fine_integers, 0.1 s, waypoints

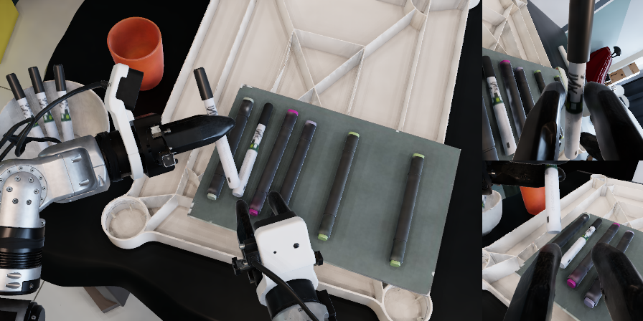R 296 69 129, 64 73 -24, 75 -66 0, 22. L 339 148 169, 82 -57 -12, -25 -53 81, 13. Camera 92 -40 733, 36 23 -90, 54 -84 0
29556,6864,12932,-19486,-8739,-15313,2214,33915,14812,16922,18068,3214,11532,1314

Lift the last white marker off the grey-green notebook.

30345,8909,11764,-22521,-7160,-14228,2143,31883,24226,17015,21703,5950,12059,0
